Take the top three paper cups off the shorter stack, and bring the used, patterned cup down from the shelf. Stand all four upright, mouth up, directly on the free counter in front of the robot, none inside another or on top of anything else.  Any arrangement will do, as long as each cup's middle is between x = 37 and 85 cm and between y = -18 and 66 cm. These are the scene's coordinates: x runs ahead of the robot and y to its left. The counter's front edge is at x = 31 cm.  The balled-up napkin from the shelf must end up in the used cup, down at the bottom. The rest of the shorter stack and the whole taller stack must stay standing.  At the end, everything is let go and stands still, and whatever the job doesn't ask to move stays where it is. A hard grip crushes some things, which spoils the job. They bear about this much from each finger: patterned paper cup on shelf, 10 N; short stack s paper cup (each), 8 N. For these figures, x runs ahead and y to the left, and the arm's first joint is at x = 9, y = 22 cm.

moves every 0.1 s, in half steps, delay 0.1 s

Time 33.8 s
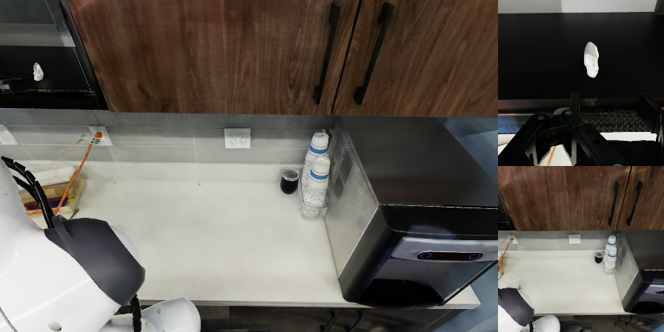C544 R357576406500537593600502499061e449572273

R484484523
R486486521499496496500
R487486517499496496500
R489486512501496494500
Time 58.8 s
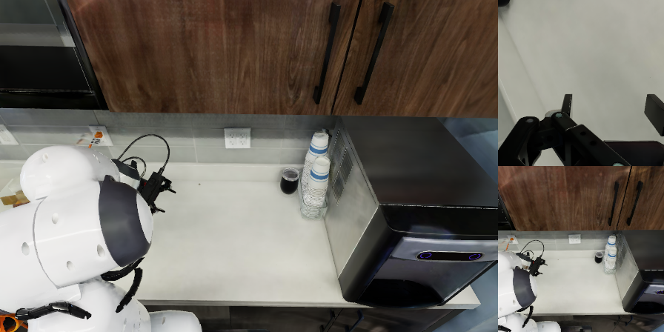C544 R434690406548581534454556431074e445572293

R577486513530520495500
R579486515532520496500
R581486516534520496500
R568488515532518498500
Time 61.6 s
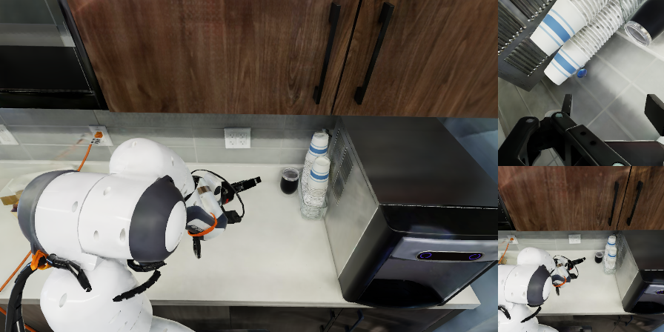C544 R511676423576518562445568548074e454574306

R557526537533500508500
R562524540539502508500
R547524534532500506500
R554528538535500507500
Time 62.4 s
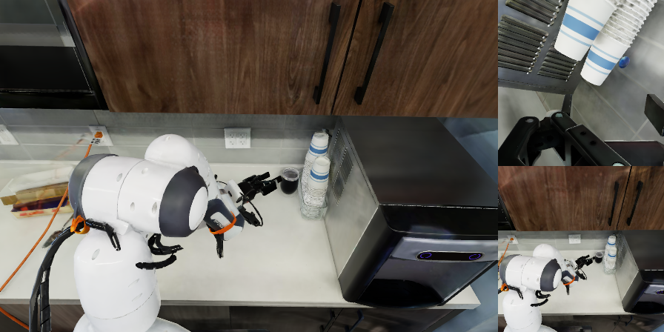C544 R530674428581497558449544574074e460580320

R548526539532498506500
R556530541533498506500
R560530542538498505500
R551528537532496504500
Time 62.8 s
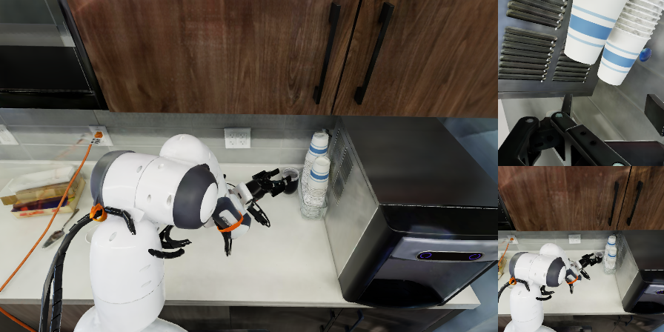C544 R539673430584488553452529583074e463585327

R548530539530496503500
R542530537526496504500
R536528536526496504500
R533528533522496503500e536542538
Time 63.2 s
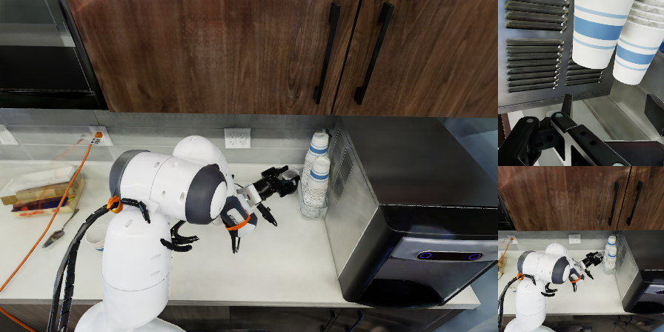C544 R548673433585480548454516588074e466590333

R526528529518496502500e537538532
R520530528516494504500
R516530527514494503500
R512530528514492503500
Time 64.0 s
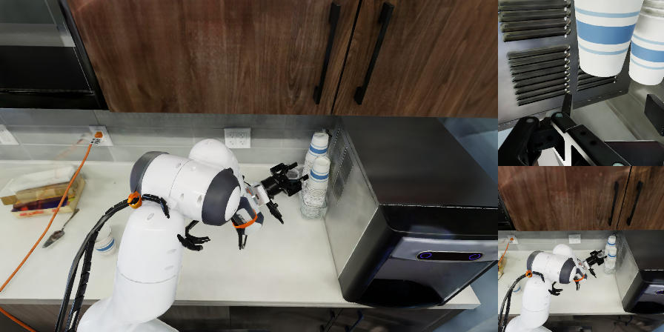C544 R556672435587474542457502590074e472595337

R495530521503490503500
R490530522501490502500
R486530521501490502500
R487530519501490502500
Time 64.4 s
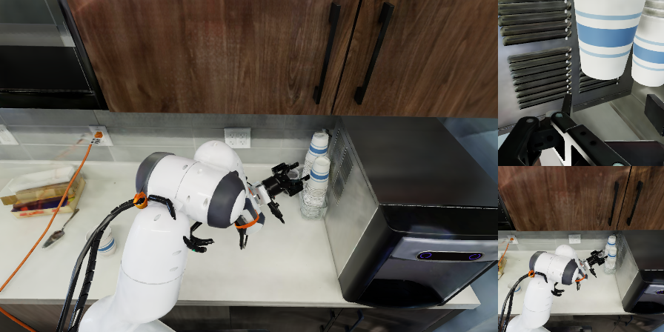C544 R557673435587474541457501590074e475596337

R492528517501492502500
R497520512
R500508506
hold
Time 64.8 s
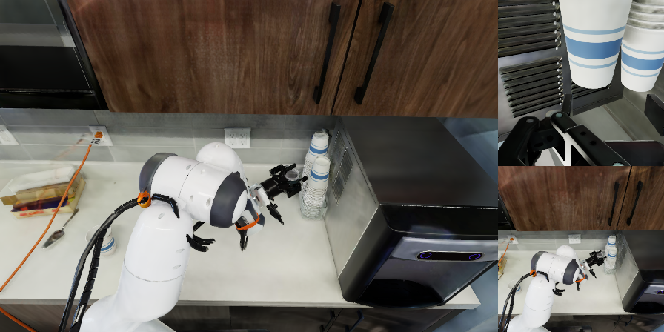C544 R555676437586474544454500589074e475598339

R500494500
R499494498
R499496498
R499498496
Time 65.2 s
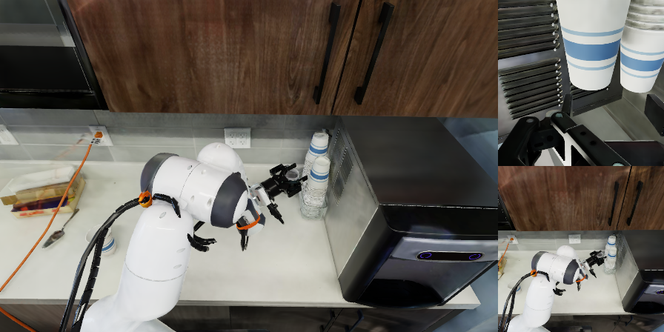C544 R556676438586474544454499589074e476598339

R499498496
R499498496
R499498498
R499498498
R499498498
R506494500
R514492501
R535486507
R554480515
R572478524e538510489
R585480531e546516491
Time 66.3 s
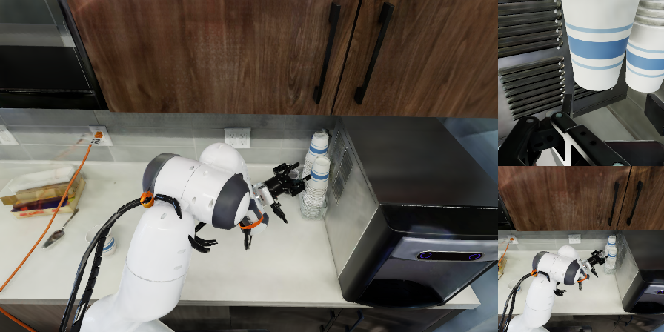C544 R560674438586473544454499589074e477598338

R589488539
R590500545494500500500
R562510542494500500500
R549524543494500500500
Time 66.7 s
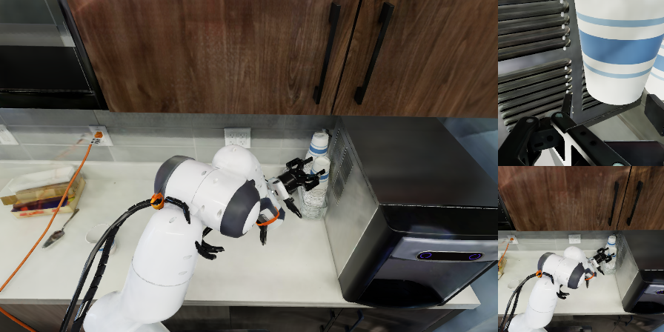C544 R572669440586473544454498589074e483599336

R545532544494500500500
R535542540494500500500
R531548532494500500500
R520544526494500499500e529542515
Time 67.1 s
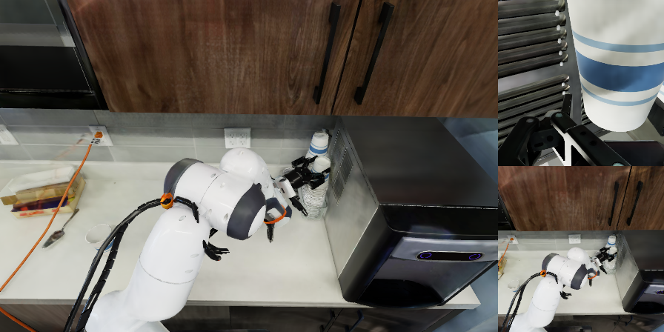C544 R578671444586473544454497589074e486603338

R515544522494500499500e528538513
R510538517
R509534513
R505528512
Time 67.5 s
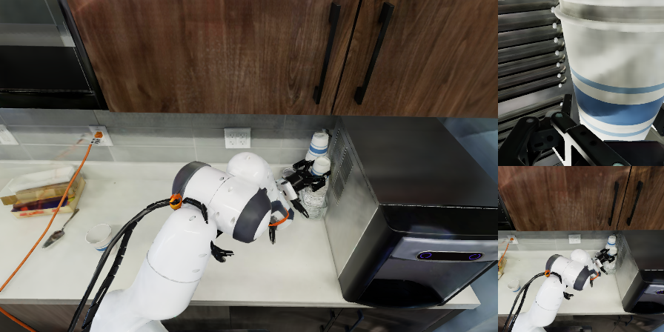C544 R579676445585474545453498588074e489607340

R505528512
R503528511
R504526509
R504524509
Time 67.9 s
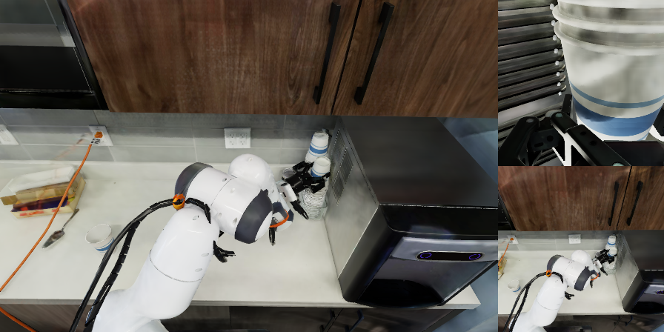C544 R579679446586474545453498588074e489609340

R506522510
R506518510
R504516509
R504514509
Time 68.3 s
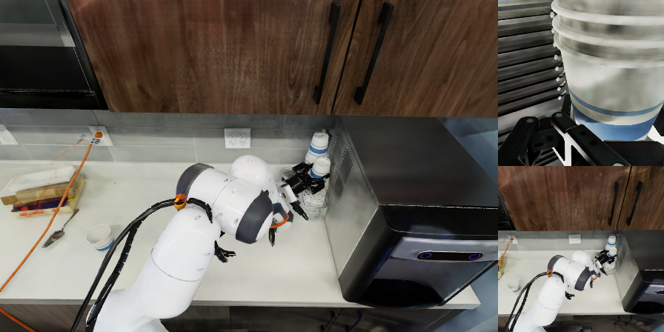C544 R579680446586474545453498588074e490610341

R504512507
R504512507
R502510507
R501510504
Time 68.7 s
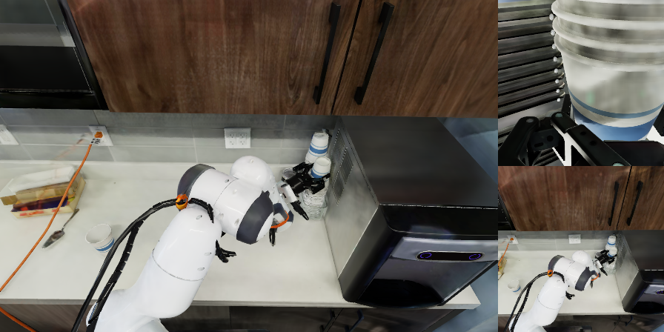C544 R580681446585473545453499589074e490611341

R500510502
R498510500
R498510500
R498510500
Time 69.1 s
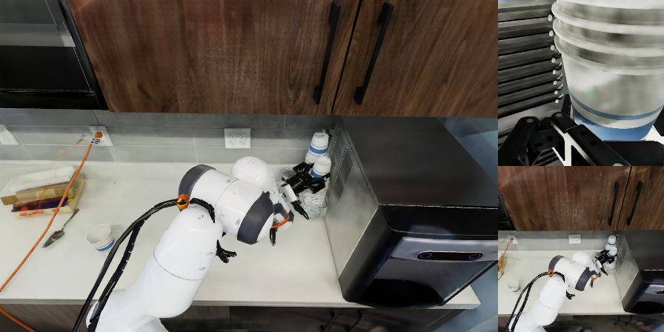C544 R580681447585473544454500589074e491612342

R498508500
R498508500
R498508500
R498508500
R498508500
R498508500
R499506498
R499506498
R499506498
R499506498
R499506498
R499508498
R499510498
R499510498
R499512498
R499506498
R498500500
R498484500
R499466498
R499436498
R499404498
R499366496
R500338492
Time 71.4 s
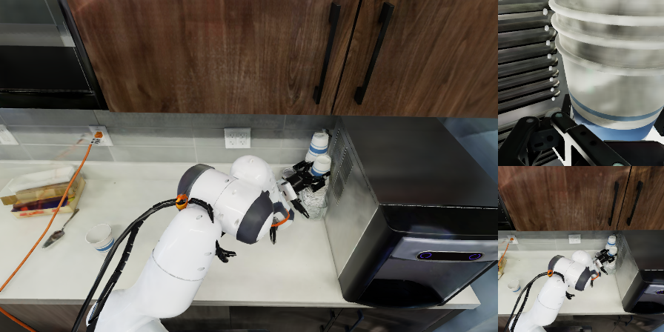C544 R580678448585474545453500588074e490610341

R493330486498502500500
R486336480497502497500
R469362476486502490500
R453388474478502482500
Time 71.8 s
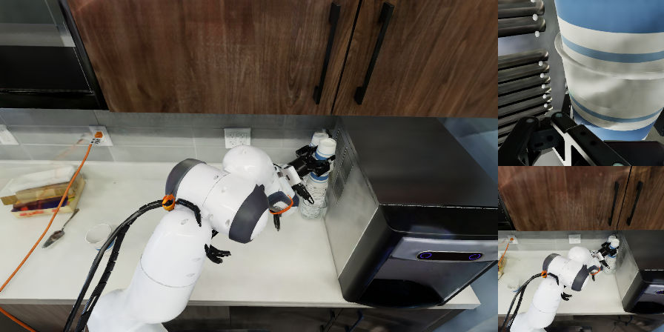C544 R580659450585473546453503588074e486601336

R445416472474502479500
R445436474477502478500
R450444477481500479500
R456446479484500480500
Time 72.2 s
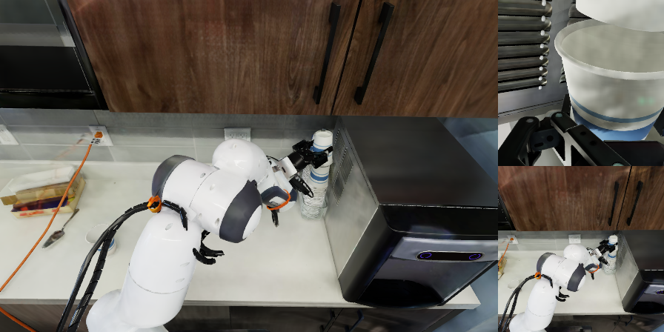C544 R575651450583472549454517587074e483595332

R464444479488500483500
R466442477490500483500
R468440478492500484500
R468438478492500482500
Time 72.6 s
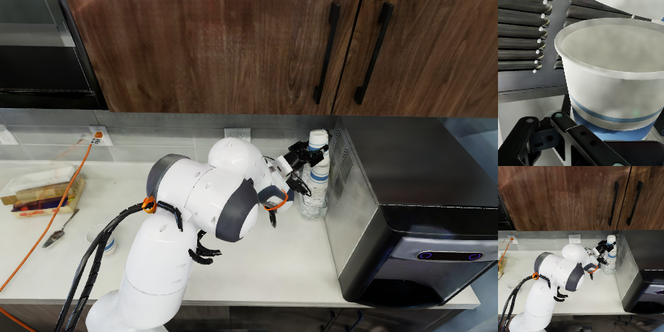C544 R571651450581472551455527585074e481594331

R470440478494500484500
R477444478497500487500
R482448479500500490500
R487450478502500490500
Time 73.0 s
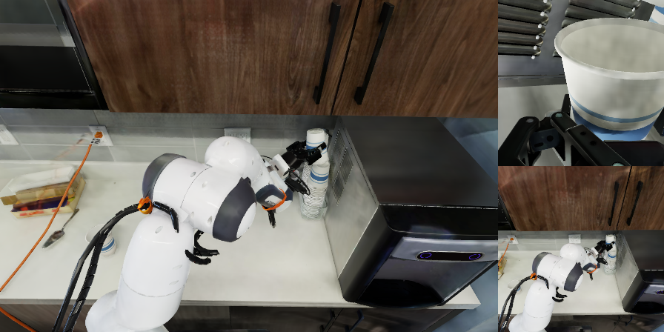C544 R569649450580471553457532584074e480592330

R487450478502500490500
R488450481504500493500e471476485
R488456483503500495500
R489466487
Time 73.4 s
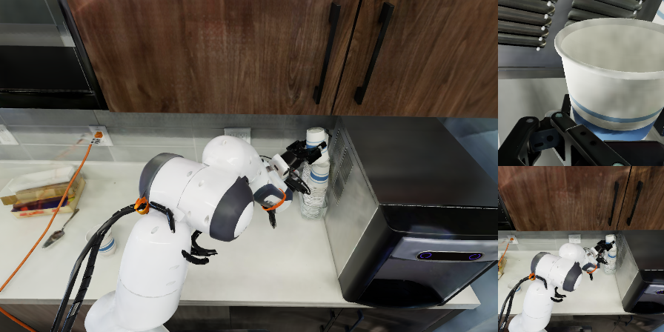C544 R568646448579469552458534584074e479591329

R494482490
R500496494
R505506497
R506510501
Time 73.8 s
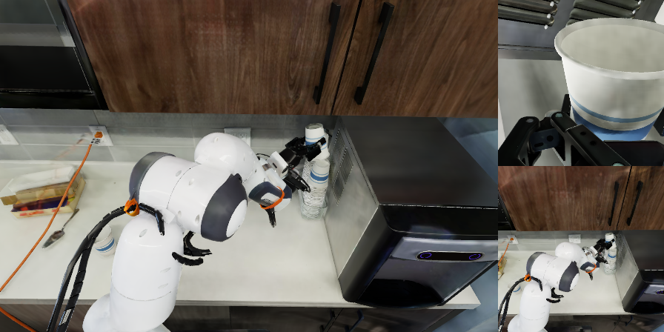C544 R566642447578467553458534584074e476589327

R505508503
R503506505
R502504507
R502504507
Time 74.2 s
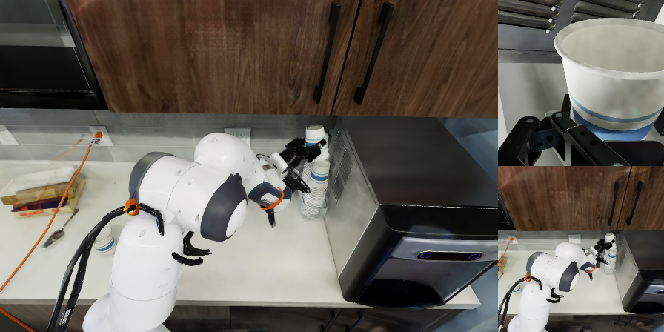C544 R567643446579467552458533584074e476589327

R505504505
R505504505
R505502505
R505500505
R503498505
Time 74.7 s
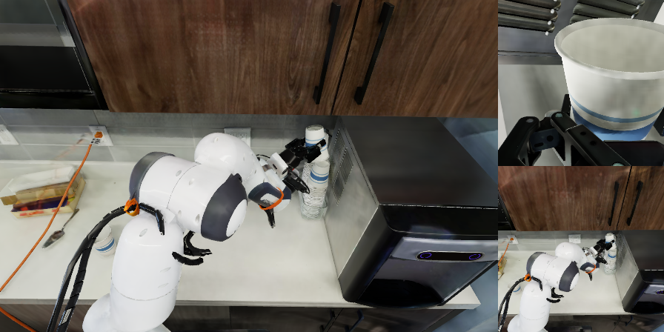C544 R567643446579468552458533584074e476589328

R503498505
hold
hold
hold
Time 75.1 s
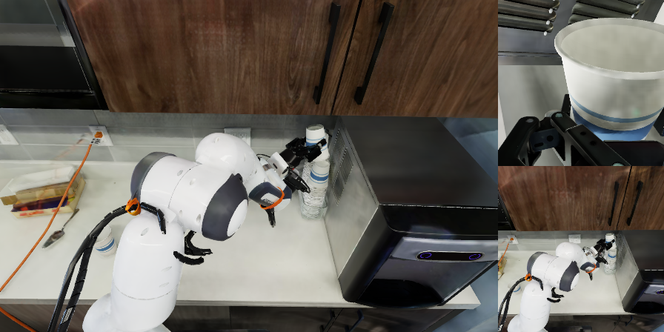C544 R567643447579467552458533585074e476589328

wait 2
R485502501495500495500
R470504503492500492500
R441510506483500485500
R416514506476500480500
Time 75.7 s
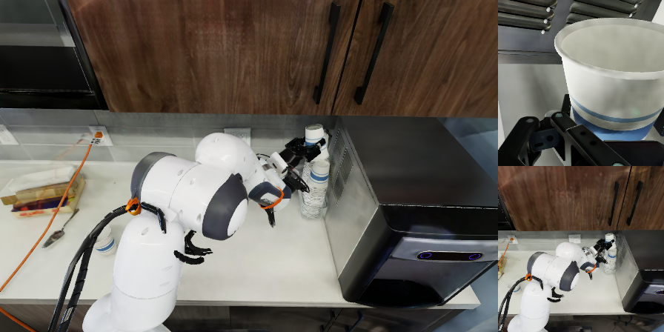C544 R566643448579467552458534584074e476590329

R406514504473500477500
R399514502471500474500
R398510497472500472500
R394506494470500472500
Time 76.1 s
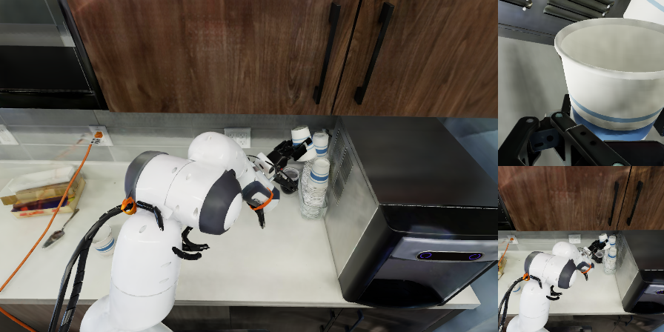C544 R554647451575465556462547580074e473590330

R420498490476498480500e460478486
R418496490476498480500e459476484
R415494487475500477500
R402498488471500474500
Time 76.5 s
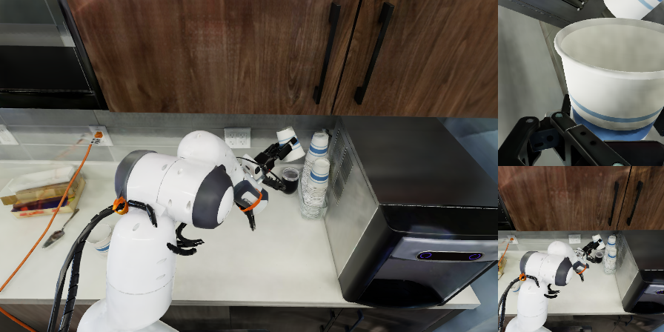C544 R542649453571465561467559573074e469589331

R426496484478502480500
R424498483479502478500
R422500483475502477500
R409502486471502474500
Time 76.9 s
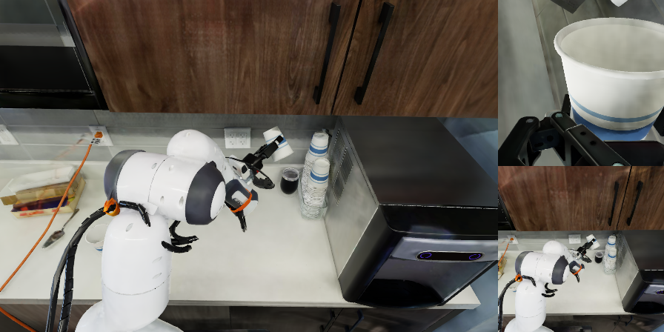C544 R530651455567464565473570567074e465588331

R426498484478502480500
R421498485478502480500
R417500486477502478500
R408502488473502475500
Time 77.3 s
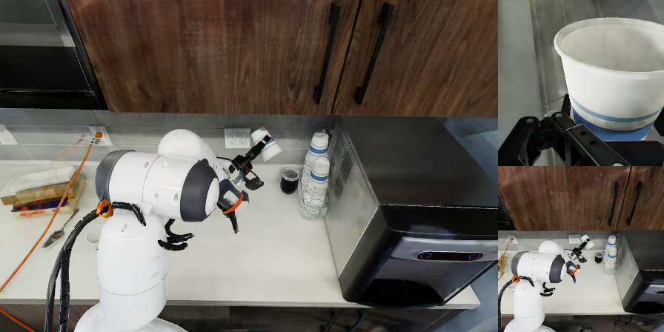C544 R519653456564465569481579558074e462587331

R402506488470502472500e462480480
R400510488468502471500e460480480
R409508486470502472500
R413512487470502472500
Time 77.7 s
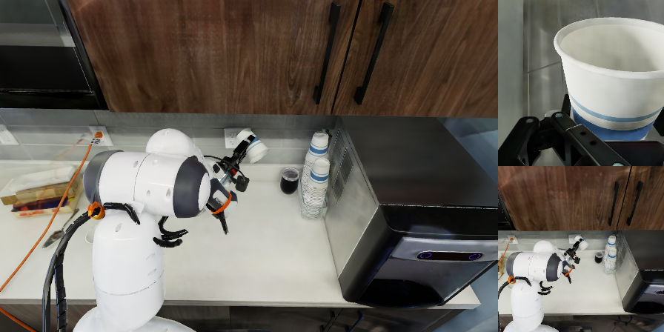C544 R505656458559467573491588547074e458587332

R417516488466502469500
R434514486471502474500
R431520487468502471500
R426528490464502470500
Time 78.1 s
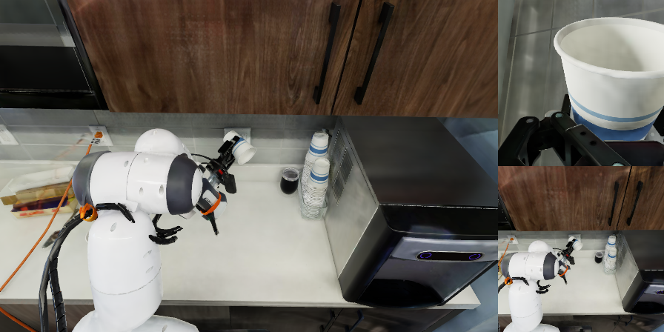C544 R492659459555469578504594535074e454587332

R443524490471502476500
R440530491467502473500
R437540495464502470500
R435552498459502465500
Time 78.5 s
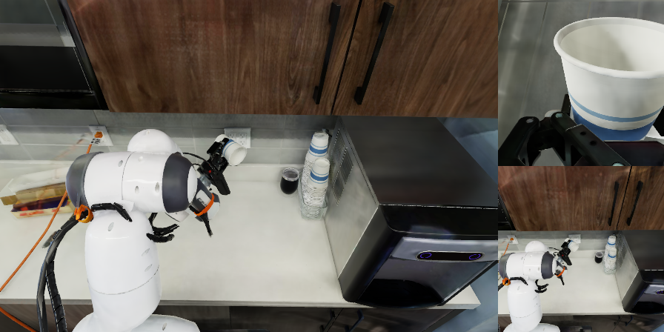C544 R483664460551473582517596521074e451587332

R432560500455502464500
R440568502456502462500
R448572502456502462500
R458576504456502462500e478512515
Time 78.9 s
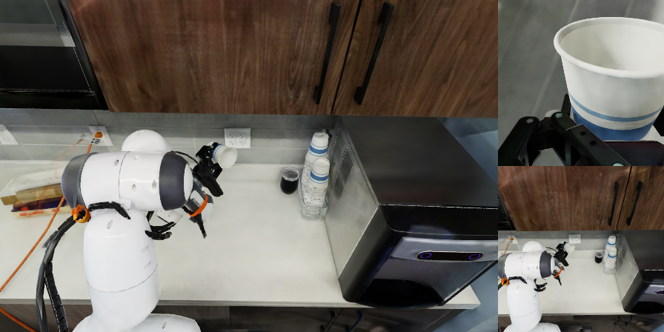C544 R474672461547481586535594502074e449587333

R464580505456502462500e479514519
R467580510456500462500
R468580513456500462500
R472580514456500462500
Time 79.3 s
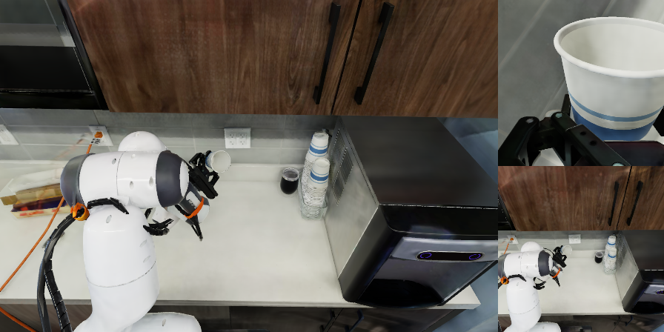C544 R468683461545491589552584483074e446590336

R474580514456502460500
R472580514456502460500
R472580514456500462500
R470582513456500462500
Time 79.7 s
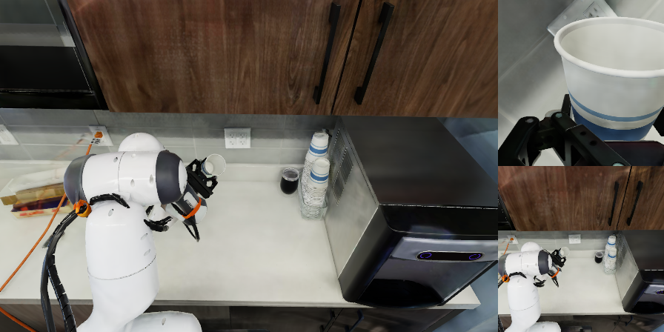C544 R464695462544501590566567466074e444593340

R472580514456500462500
R472580514458500463500
R469582515458500463500
R469582515456500462500
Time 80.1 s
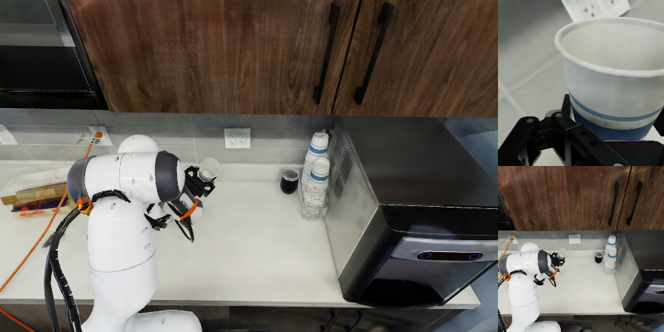C544 R459706463546511588577544454074e442598344

R469584515456500462500
R471584516458500463500
R472584514459500465500
R478584513466498471500
